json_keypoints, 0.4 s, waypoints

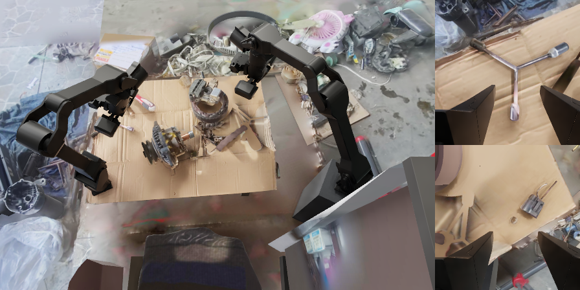R 339 -106 65, 0 0 -100, 87 -50 0, 50. L 214 361 67, 8 37 -93, 94 -32 -5, 50. Camera -282 12 990, 39 1 -92, 1 -100 -1
{"right": {"points": [338.5, -105.2, 184.5, 308.0, -88.3, 64.4, 369.1, -123.3, 64.6]}, "left": {"points": [205.2, 317.0, 178.3, 247.2, 349.8, 65.2, 181.4, 372.4, 68.8]}}

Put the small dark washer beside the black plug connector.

{"right": {"points": [338.6, -105.1, 186.3, 308.2, -88.0, 66.2, 369.4, -123.1, 66.4]}, "left": {"points": [205.2, 317.2, 178.2, 247.5, 349.9, 65.2, 181.2, 372.7, 68.8]}}
